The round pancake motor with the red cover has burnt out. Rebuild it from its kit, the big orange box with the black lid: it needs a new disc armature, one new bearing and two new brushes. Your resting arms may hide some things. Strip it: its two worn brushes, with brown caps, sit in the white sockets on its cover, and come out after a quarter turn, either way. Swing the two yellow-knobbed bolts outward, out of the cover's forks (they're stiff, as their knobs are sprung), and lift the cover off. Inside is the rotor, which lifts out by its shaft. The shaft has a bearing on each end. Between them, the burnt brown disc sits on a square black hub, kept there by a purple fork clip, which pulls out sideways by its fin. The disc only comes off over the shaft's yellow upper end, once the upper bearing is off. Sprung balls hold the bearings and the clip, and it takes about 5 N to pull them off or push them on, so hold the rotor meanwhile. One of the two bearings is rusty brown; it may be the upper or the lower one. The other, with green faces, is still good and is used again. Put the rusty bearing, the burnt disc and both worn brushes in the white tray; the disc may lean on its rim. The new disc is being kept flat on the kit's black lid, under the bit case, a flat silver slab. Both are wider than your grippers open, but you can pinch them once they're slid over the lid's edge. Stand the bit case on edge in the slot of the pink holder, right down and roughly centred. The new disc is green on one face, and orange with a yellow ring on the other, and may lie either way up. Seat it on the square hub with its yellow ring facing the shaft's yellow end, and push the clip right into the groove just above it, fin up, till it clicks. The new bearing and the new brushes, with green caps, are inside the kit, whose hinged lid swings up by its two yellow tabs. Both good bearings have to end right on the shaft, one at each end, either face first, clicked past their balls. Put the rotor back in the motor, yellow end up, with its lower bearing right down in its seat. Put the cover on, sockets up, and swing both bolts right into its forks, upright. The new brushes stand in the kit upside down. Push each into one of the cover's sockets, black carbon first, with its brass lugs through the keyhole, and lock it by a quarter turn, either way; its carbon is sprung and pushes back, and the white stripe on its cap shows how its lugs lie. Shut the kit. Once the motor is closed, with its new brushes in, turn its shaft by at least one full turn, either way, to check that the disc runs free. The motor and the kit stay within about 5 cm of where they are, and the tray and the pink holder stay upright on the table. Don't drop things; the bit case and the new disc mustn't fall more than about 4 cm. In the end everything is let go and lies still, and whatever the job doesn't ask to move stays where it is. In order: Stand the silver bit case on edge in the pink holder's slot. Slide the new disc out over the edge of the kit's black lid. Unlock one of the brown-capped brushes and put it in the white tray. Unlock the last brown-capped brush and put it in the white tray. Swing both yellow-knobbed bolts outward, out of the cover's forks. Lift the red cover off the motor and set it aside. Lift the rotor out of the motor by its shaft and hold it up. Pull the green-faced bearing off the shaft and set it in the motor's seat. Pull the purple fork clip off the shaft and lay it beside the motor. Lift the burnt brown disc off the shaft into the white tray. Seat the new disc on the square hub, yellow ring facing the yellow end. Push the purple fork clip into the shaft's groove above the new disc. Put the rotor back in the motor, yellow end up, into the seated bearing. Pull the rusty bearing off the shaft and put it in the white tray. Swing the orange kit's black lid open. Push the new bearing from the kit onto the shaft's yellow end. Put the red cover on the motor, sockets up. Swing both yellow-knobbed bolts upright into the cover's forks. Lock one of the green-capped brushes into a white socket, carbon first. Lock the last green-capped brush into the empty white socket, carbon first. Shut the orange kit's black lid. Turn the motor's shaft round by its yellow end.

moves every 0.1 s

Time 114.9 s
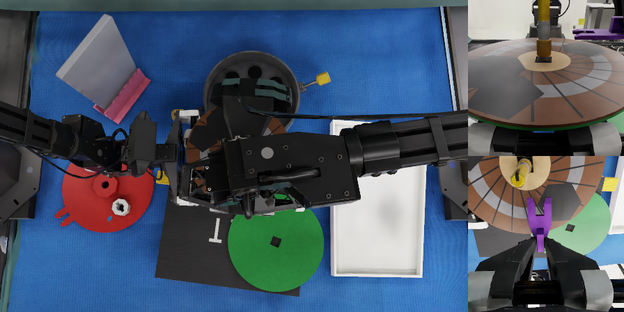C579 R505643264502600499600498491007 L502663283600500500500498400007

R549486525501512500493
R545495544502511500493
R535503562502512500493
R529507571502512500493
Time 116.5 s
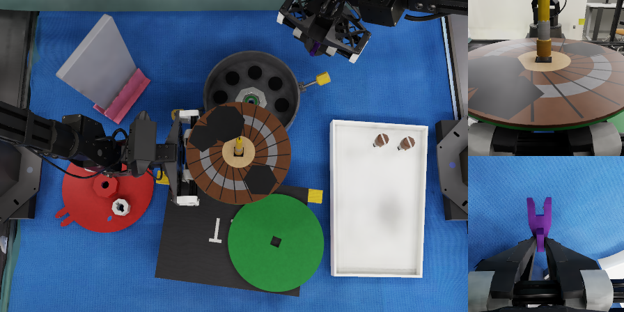C579 R536680337501600502584500446007 L502663283600500500500498400007

R514543509
R507541501
R505531498
R504521498
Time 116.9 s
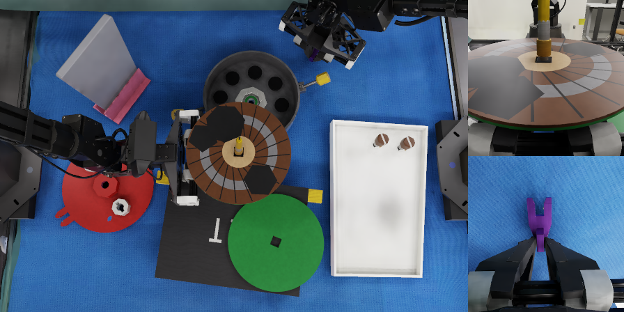C579 R537691339500600502584501445007 L502663283600500500500498400007

R505512497
R505508497
R506506497
R506506497
R506506497
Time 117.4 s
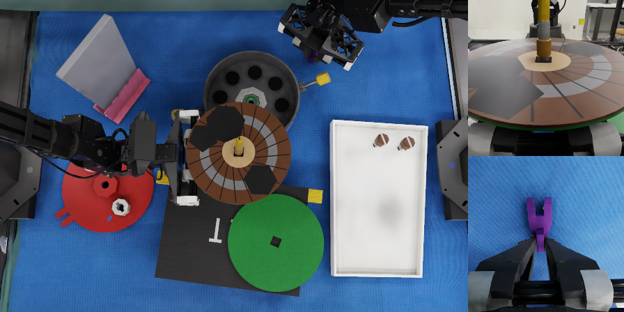C579 R537692339501600502584500446007 L502663283600500500500498400007

R506505496
R505504497
R503502498
hold
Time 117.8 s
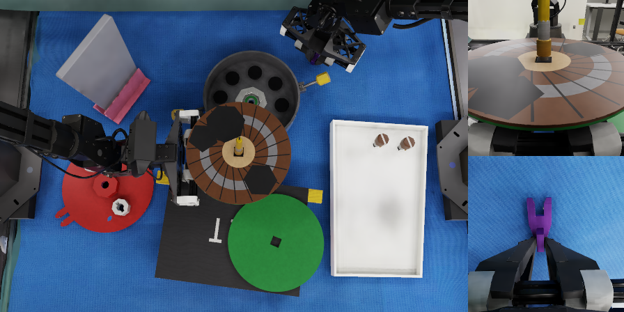C579 R538693338502600501584499446007 L502663283600500500500498400007

hold
hold
R500500500500500500517
R501501500500500500517
R501501500500500500513
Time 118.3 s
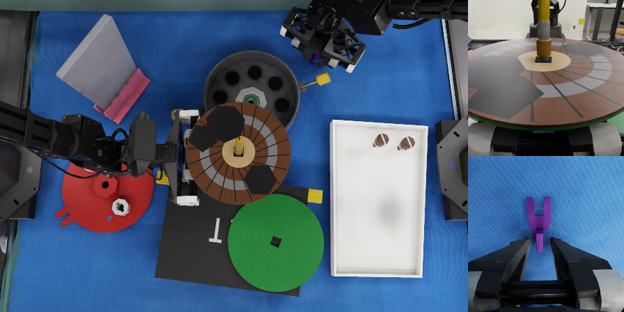C579 R538693338502600501584499446022 L502663283600500500500498400007

hold
hold
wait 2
R498482501501500501500
R496465503502500503500
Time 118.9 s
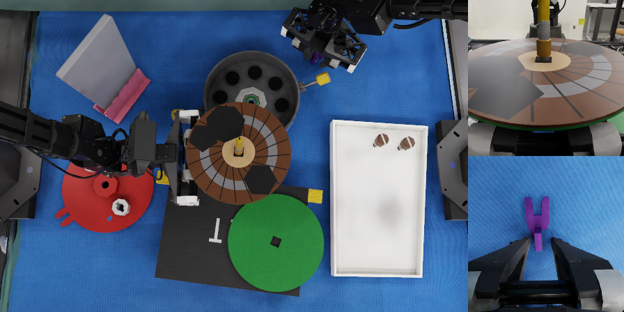C579 R539692338502600501584498446023 L502663283600500500500498400007

R490455499505498509500
R486452496508497514500
R481455487512496522500
R477457479514494527500
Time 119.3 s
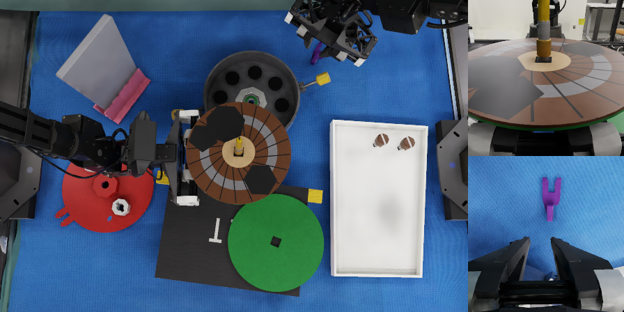C579 R536677336484598511584519450023 L502663283600500500500498400007

R476463470515493531500
R479469464515492532500
R485478459513491532500
R489484455511491531500
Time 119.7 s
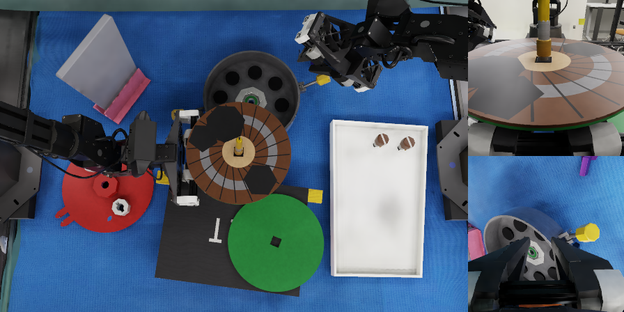C579 R531668323448582524574557465023 L502663283600500500500498400007

R495489455510491530500
R499490456509491529500
R501489458507491528505
R503488461506491527505
